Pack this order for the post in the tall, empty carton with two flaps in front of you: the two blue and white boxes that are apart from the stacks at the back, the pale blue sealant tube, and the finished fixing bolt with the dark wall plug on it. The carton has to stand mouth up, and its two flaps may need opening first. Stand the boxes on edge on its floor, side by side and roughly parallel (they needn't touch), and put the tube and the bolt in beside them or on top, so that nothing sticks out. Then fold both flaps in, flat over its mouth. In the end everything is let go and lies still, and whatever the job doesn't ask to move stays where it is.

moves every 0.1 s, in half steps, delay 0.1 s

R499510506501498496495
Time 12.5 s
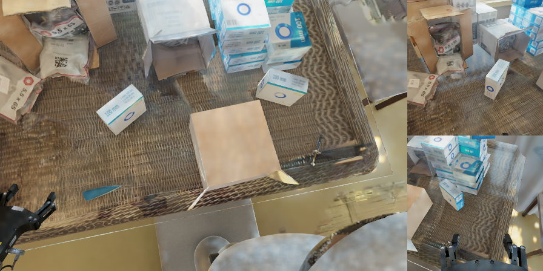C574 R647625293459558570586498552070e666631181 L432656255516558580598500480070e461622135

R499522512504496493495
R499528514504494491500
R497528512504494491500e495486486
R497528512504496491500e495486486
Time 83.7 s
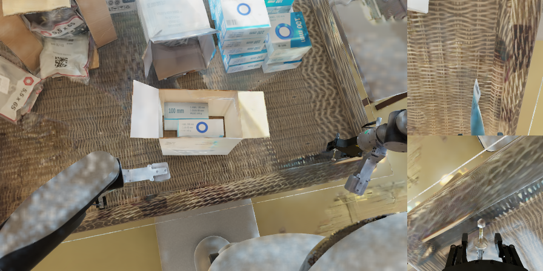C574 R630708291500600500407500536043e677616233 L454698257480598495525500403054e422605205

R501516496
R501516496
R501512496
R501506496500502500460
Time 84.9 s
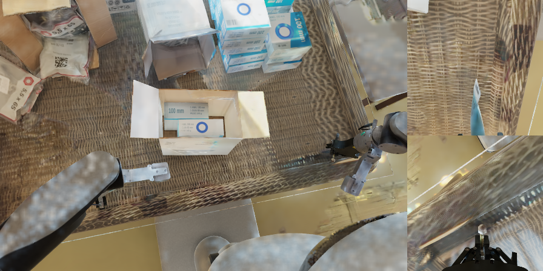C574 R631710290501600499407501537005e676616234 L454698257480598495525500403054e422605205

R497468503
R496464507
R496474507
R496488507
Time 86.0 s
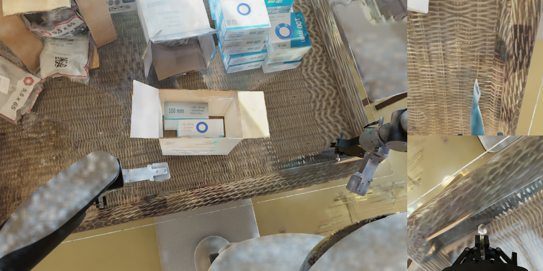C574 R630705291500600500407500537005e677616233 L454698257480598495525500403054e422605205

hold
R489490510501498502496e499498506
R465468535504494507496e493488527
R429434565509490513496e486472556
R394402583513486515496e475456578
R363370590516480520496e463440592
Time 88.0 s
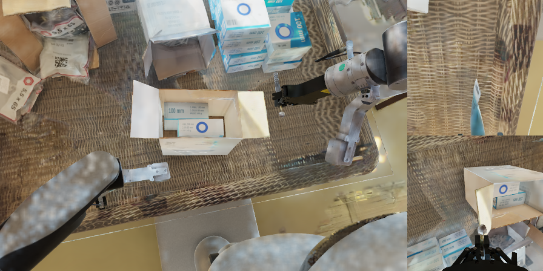C574 R556641304464593505407465495005e648582267 L454698257480598495525500403054e422605205

R468512507503478486496e446474528
R453522505505468481496e421468539
R442530502506460475496e399466544
R433534498505454472496e381468543
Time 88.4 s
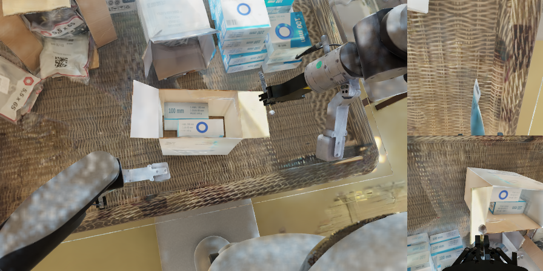C574 R548643305474597502406476475005e636578272 L454698257480598495525500403054e422605205

R428538493505452470496e370474537
R429540489505452470496e368484526
R432538484504454474496e377492516
R440536484505462479496e393498507
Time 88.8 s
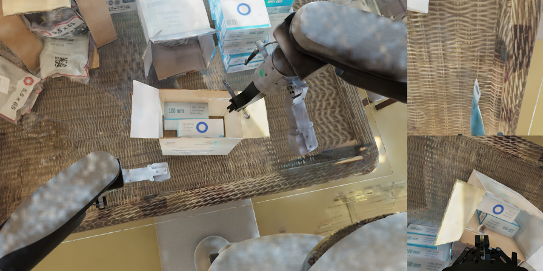C574 R534650303493600500418494443005e613574277 L454698257480598495525500403054e422605205

R453530482504470483496e417502503
R472520487501482488496e447504499
R489510495501494496496e477502501
R498504501
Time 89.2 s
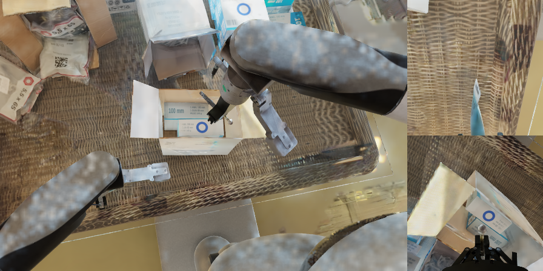C574 R528654301501600502426502432005e601573278 L454698257480598495525500403054e422605205

R502504500
hold
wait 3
R499512504
R498524508
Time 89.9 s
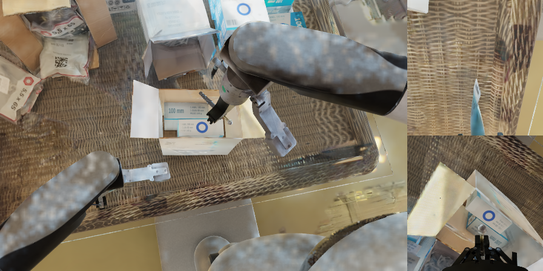C574 R528655301501600502426502432005e600574278 L454698257480598495525500403054e422605205

R496530507e484502500
R496524507e483496496
R501520506
R500524502
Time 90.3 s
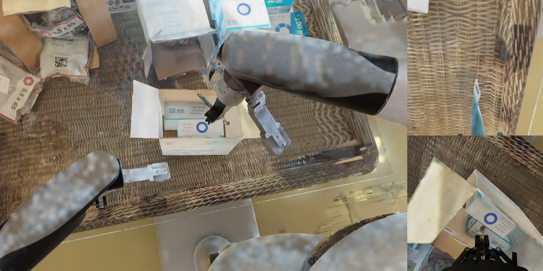C574 R527660303501600502426502433005e599575279 L454698257480598495525500403054e422605205

R501532496
R501532494
R501520496
R499520496
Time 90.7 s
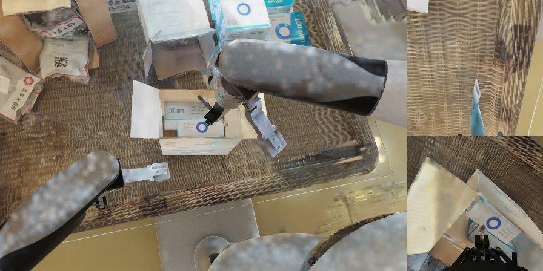C574 R528666303501600502426502433005e599578280 L454698257480598495525500403054e422605205

R499524498
R499530494
R499530494
R499520496
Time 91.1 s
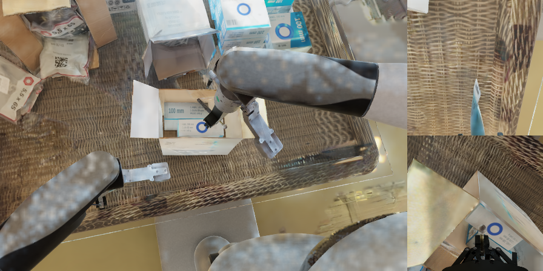C574 R528671302501600502426502433005e599580281 L454698257480598495525500403054e422605205

R499520496
R499524498
R501530494
R501530494
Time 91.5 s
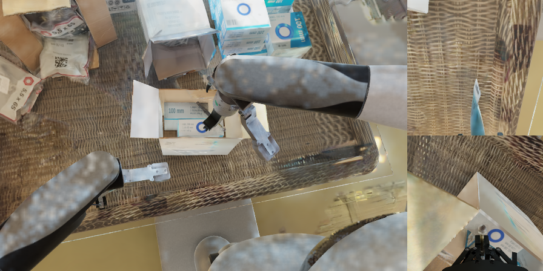C574 R528675302501600502426502432005e599583283 L454698257480598495525500403054e422605205

R501522496
R501518496
R500518498
R500512498
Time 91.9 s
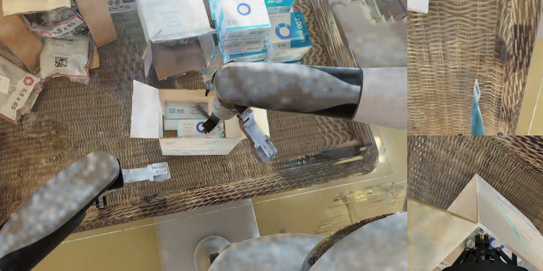C574 R528680302501600502426502432005e599585284 L454698257480598495525500403054e422605205

R500506498
R500502500498500500514
R500500500498500500509
R500500498500500500506
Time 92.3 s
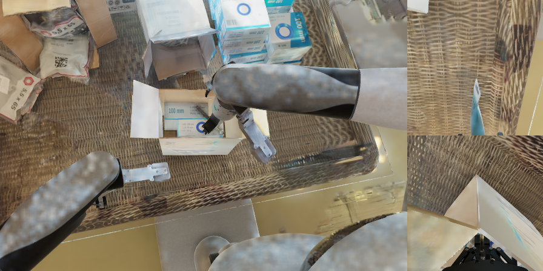C574 R528680302501600501426501433013e599586284 L454698257480598495525500403054e422605205

hold
hold
hold
R500486502
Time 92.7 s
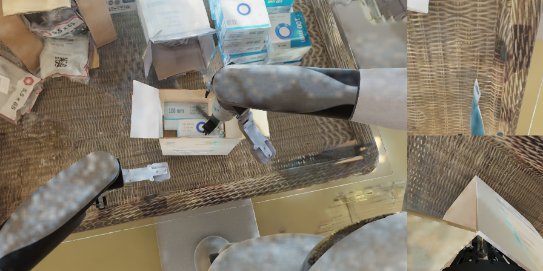C574 R528680301501600501426501432013e599585284 L454698257480598495525500403054e422605205

R500474502
R499468504
R497472503
R497472503
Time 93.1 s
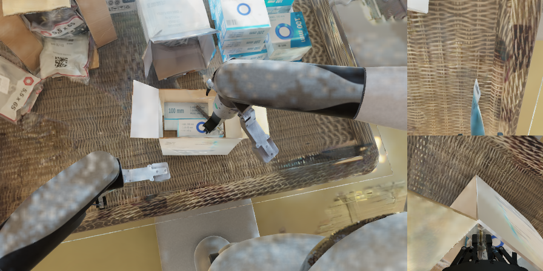C574 R528676301501600501426501432013e599583283 L454698257480598495525500403054e422605205

R497470503
R497468503
R497472503
R495472503
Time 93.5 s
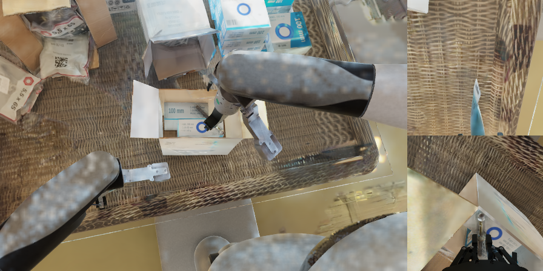C574 R528670302501600501426501433013e599580281 L454698257480598495525500403054e422605205

R495470503
R497466505
R497472503
R497472503
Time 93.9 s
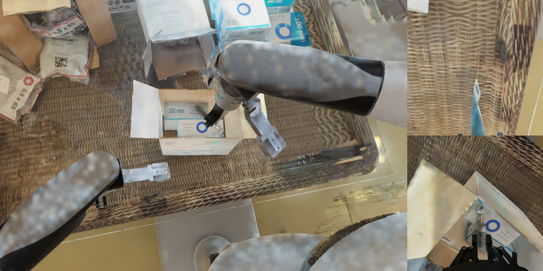C574 R528665302501600501426501433013e599577280 L454698257480598495525500403054e422605205

R497470503
R497468505
R497474503
R499486504e490484489
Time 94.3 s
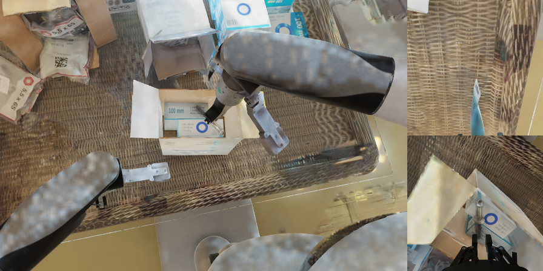C574 R527659303500600501426501432013e598574278 L454698257480598495525500403054e422605205

R501496502e492490492
hold
hold
hold
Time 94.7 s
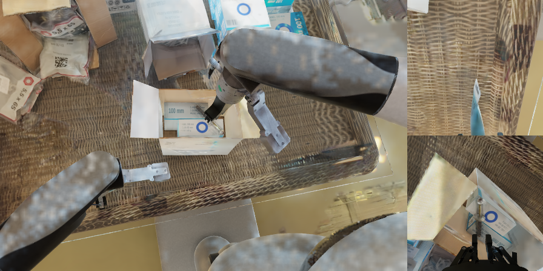C574 R527658303501600501426501432013e600573277 L454698257480598495525500403054e422605205

hold
R508494502500508502500e509494498
R527480507496526509500e545486494
R552462513493546519500e590478487
R569450512492558525500e621478478
R571448503490560526500e627484469
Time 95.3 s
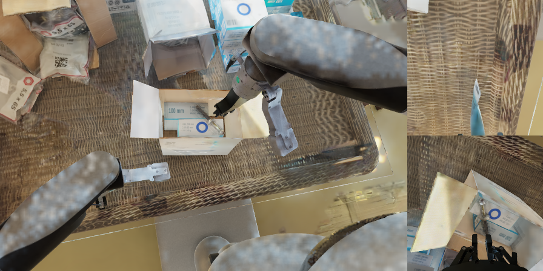C574 R537651304486599498409486461013e614570274 L454698257480598495525500403054e422605205

R561456496490550522500e611494467
R540470495492532515500e572500476
R519486496496514507500e531500489
R506498499
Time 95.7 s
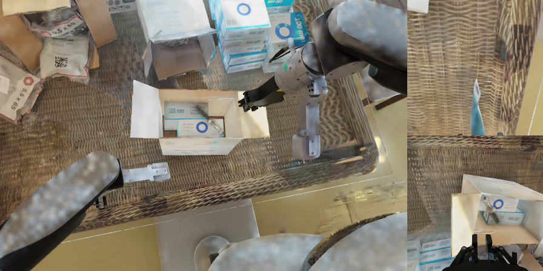C574 R543646303477597497405477480013e627569270 L454698257480598495525500403054e422605205

hold
hold
hold
R502500499497506503500e506502499
R507496498487522513500e528510496
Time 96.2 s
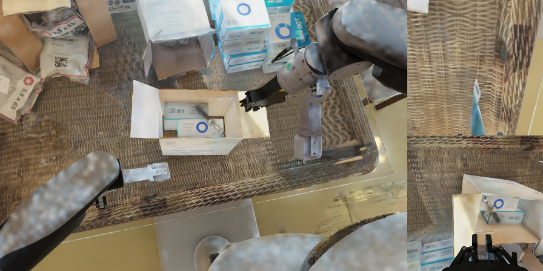C574 R544646303475597496405474485013e631570269 L454698257480598495525500403054e422605205

R513492497474542524500e556522491
R520488501463562534500e582536483
R528484505451576540500e599548472
R537482509442586544500e608562462
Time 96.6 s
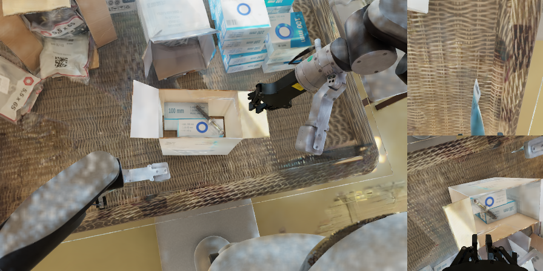C574 R546644302451587488415457530013e643576266 L454698257480598495525500403054e422605205

R544486515436588542500e608572452
R550490514431586541500e600580444
R551498510429580538500e587582437
R551506502432568533500e573580437
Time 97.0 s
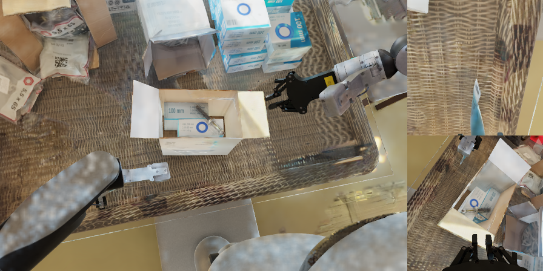C574 R556642305420559492472474592013e663591255 L454698257480598495525500403054e422605205

R542506496440552527500e555570443
R530506493454536522500e537556456
R518506492472520514500e522534470
R509504496488508505500e509514488
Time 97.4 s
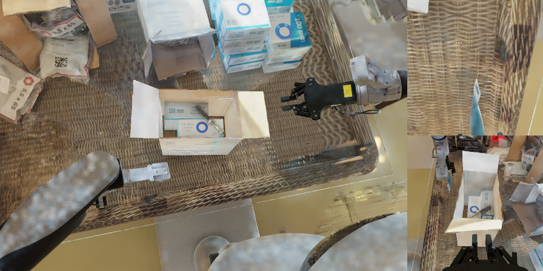C574 R562643304412547496495499600013e671601247 L454698257480598495525500403054e422605205

hold
hold
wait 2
L500512502500500500506
L500524502500502500506
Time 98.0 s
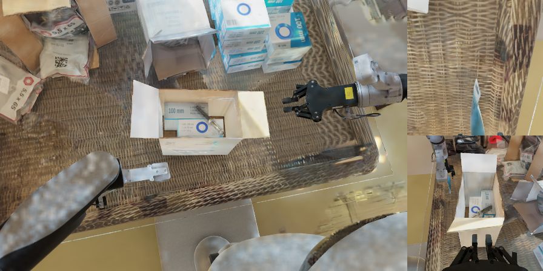C574 R562643304412547496496500600013e671602246 L454700257480598495525500403057e422605205

L498530501
L500524502
L500522502
L499522504500502500500
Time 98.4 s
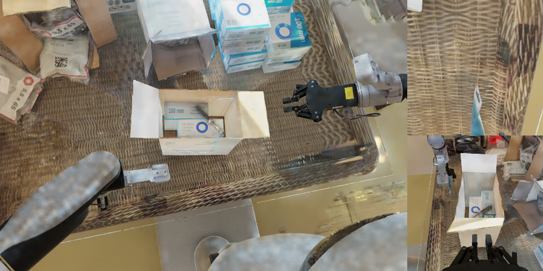C574 R562643304412547496496500600013e671602246 L454704257480598495524500403060e422606207

L498522501
L500518502e499516504
L500514502500502502500e499516504
L500514500
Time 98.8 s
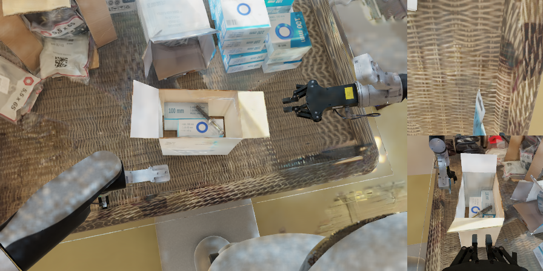C574 R562643304412547496496500600013e671602246 L454708258480598495523500403060e422608209

L500514500
L500508502
L500504502500500500460
L500500502500500500460
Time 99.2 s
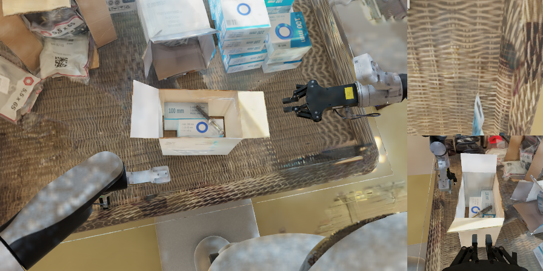C574 R562643304412547496496500600013e671602246 L454710258480598495523500403049e422609209

L500500502500500500462
L500500502500500500480
L500500502502500500487
L500500502500502500488
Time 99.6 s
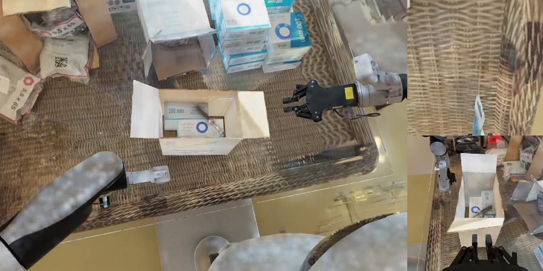C574 R562643304412547496496500600013e671602246 L454710258480598495523500403023e422609209

L500500500500500500488
L500488500
L500476502
L500470502
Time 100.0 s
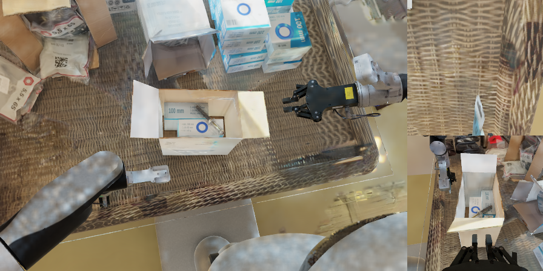C574 R562643304412547496496500600013e671602246 L454708258480598495523500403023e422608209

L500470500
L500480500
L500492500
hold
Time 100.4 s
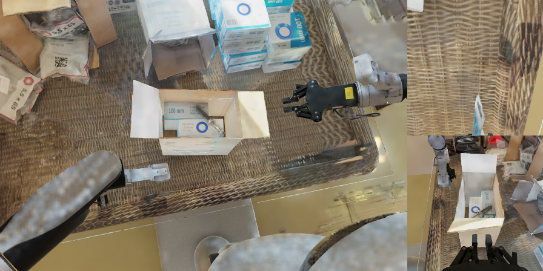C574 R562643304412547496496500600013e671602246 L454703258479598495523500403023e422607207

hold
hold
L506496501500502498490e500498498
L522482510501504494490e501492506
L544462521501506488490e505480515
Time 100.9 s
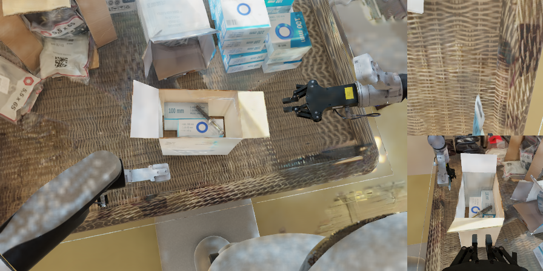C574 R562643304412547496496500600013e671602246 L457701259483598496522499402023e422605208

L564442532502510484490e506468526
L577424537502514482490e511458531
L587410531502518482490e515446532
L593398524504520483490e518436527
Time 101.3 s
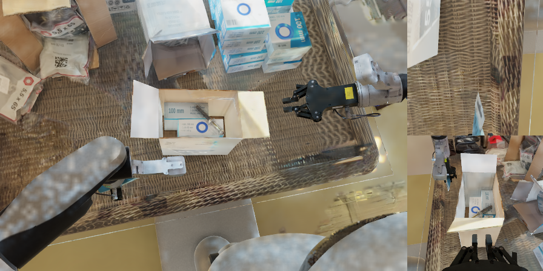C574 R562643304412547496496500600013e671602246 L471689263495600495514496401023e424598212

L594390510502520482490e524428520
L592388495500522484490e528422513
L585392481501522488490e532420504
L577402471500520492490e534424496
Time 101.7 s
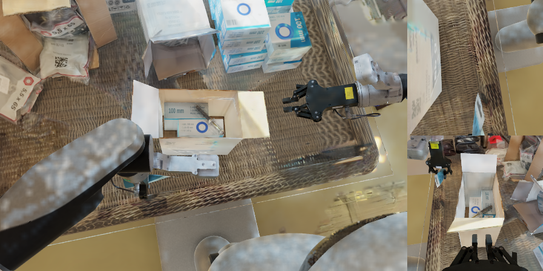C574 R562643304412547496496500600013e671602246 L491667261508599493499493400023e429584215

L567414463499516494490e534428488
L554428462499514496490e533436483
L543444465499512498490e529448480
L532460471499508498490e522462485
